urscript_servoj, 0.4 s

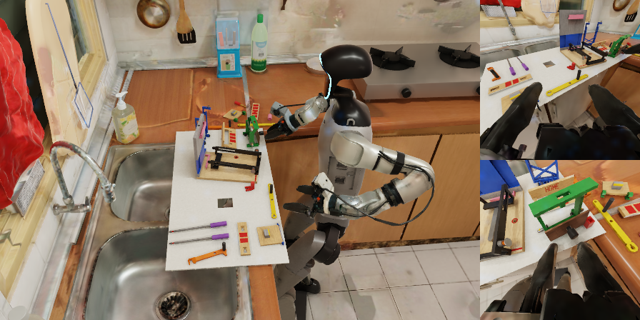R joints 6 -63 12 -58 100 23 -77, 230 -163 45, 76 -6 -65, -19 -97 -13, 29. L joints 77 21 12 -44 -26 -19 -33, 123 175 79, 91 -34 -24, -35 -94 -2, 72. Camera 143 1033 919, 12 -76 -64, -99 -16 0
servoj([0.0996, -1.1005, 0.2146, -1.0204, 1.7479, 0.4059, -1.3396]) # right
rq_move(154) # right
servoj([1.3495, 0.3590, 0.2100, -0.7752, -0.4566, -0.3361, -0.5789]) # left
rq_move(2) # left

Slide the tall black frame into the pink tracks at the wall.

servoj([-0.0182, -1.0420, 0.2935, -1.0352, 1.7441, 0.4605, -1.3536]) # right
rq_move(157) # right
